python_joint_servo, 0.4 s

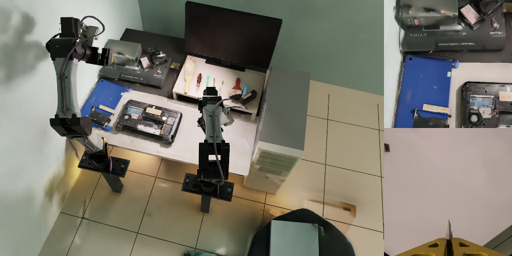R joints 12 68 53 -71 2 59, 186 -195 117, 7 -2 -100, -72 -69 -4, 3. L joints 15 78 112 -86 10 12, 276 275 375, 62 -2 -78, 0 -100 2, 94. Camera -473 -274 1284, 49 12 -86, 23 -97 0
right.servo_j([0.213, 1.187, 0.917, -1.232, 0.034, 1.024])
right.gripper.move(0.003)
left.servo_j([0.264, 1.356, 1.950, -1.510, 0.180, 0.203])
left.gripper.move(0.094)

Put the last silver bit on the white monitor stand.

right.servo_j([0.206, 1.202, 0.938, -1.245, 0.032, 0.991])
right.gripper.move(0.000)
